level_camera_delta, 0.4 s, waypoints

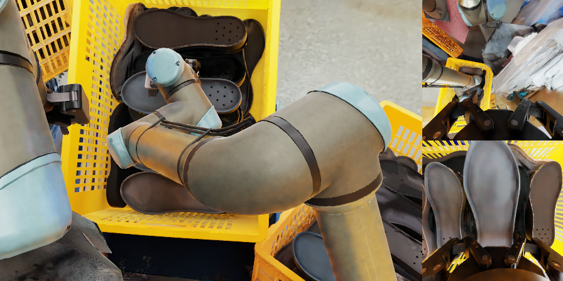R -40 893 881, 16 81 56, 12 -58 80, 83. L -219 423 366, -22 88 41, -97 -15 -18, 88. Camera 1457, 0 78 63, 100 0 0

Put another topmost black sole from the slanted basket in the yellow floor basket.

R490428401493507503482
